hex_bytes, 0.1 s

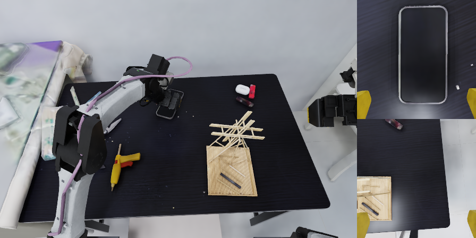R 355 403 265, 0 88 47, 100 2 -3, 94. L -83 633 507, 14 90 42, 94 0 -33, 94. Camera 712, -3 83 55, 100 3 0

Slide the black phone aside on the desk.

80080080080080080000080980981D800800800000
